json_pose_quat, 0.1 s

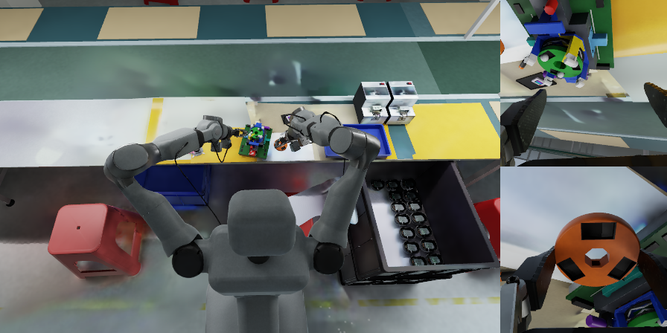R 607 -149 64, 24 25 -94, -49 87 11, 70. L 627 64 161, 54 -39 -74, 35 91 -22, 82. Camera -160 26 1257, 47 -1 -88, -2 -100 0
{"right": {"position": [0.607, -0.149, 0.064], "rotation": [0.152, -0.241, 0.954, 0.094], "gripper": 0.070}, "left": {"position": [0.627, 0.064, 0.161], "rotation": [0.318, 0.133, 0.924, -0.163], "gripper": 0.082}}

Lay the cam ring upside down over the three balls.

{"right": {"position": [0.596, -0.128, 0.082], "rotation": [0.189, -0.212, 0.944, 0.166], "gripper": 0.057}, "left": {"position": [0.615, 0.063, 0.162], "rotation": [0.308, 0.077, 0.922, -0.222], "gripper": 0.083}}
